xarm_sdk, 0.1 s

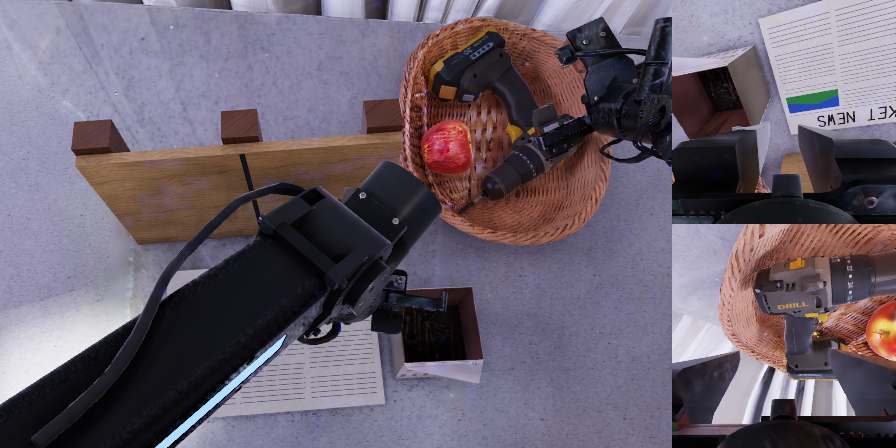R 570 -313 128, 63 9 -77, -36 91 -19, 83. L 309 -34 138, 14 -14 -98, 18 98 -12, 25. Camera 143 0 709, 42 -1 -91, -1 -100 1
right.set_servo_cartesian([569.8, -313.1, 127.9, -166.2, 37.6, -150.2])
right.set_gripper_position(843)
left.set_servo_cartesian([309.1, -33.6, 138.0, -173.1, 9.2, 170.8])
left.set_gripper_position(252)

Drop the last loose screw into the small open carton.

right.set_servo_cartesian([569.7, -312.9, 127.9, -166.3, 37.6, -150.2])
right.set_gripper_position(850)
left.set_servo_cartesian([312.6, 35.4, 113.3, -178.6, 6.7, 157.5])
left.set_gripper_position(259)
